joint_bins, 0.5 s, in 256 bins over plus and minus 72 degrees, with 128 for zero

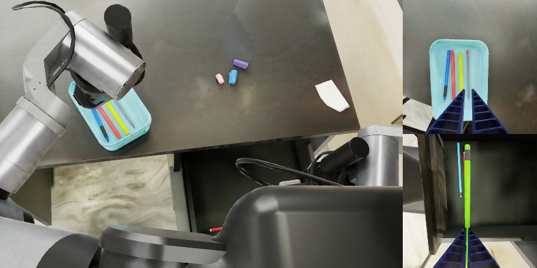R joints -39 -44 73 -111 -42 67 -109, 208 -90 242, -2 23 -97, 99 11 0, 5. L joints -24 58 -18 -112 47 87 18, 396 320 400, 33 8 -94, 56 -82 12, 14. Camera 4 199 1160, 37 -7 -93, -2 -100 6

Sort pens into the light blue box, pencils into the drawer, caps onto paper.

137 151 132 181 132 99 108 0 128 128 128 128 128 128 128 34
